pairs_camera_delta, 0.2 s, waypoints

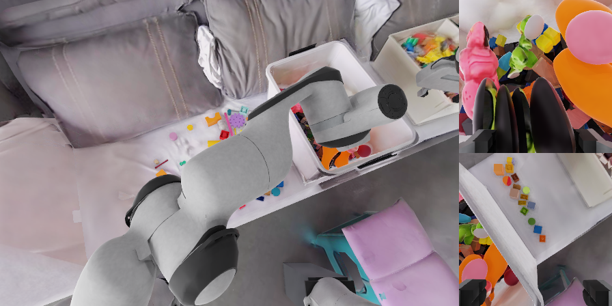R 579 -157 573, 1 32 95, 98 20 -8, 78. L 317 -104 688, 0 -1 100, 36 93 1, 61. Camera 849, 0 -35 -94

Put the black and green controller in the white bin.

R: rotation rx=+0.0 ry=-0.1 rz=-0.1 | L: position x=-1 y=+3 z=+11 rotation rx=+0.0 ry=+0.1 rz=+0.0 grip=-40
